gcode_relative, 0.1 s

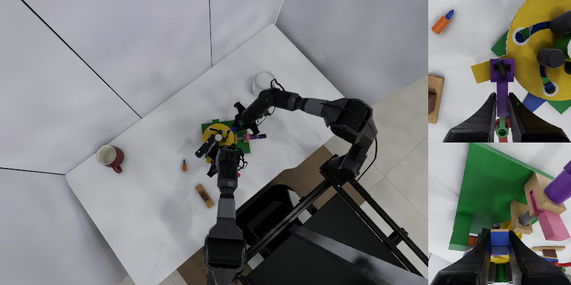R 374 -92 88, 8 50 -86, -99 13 -1, 18. L 314 55 107, 13 3 -99, 19 -98 0, 13. Camera 240 140 1022, 15 -12 -98, -63 -78 0

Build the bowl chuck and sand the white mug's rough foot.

T1 G91 G1 X0.0 Y0.0 Z0.0 A0.0 B0.0 C0.0 S7.5
T2 G91 G1 X-0.1 Y0.0 Z0.8 A0.0 B0.0 C0.0 S22.1
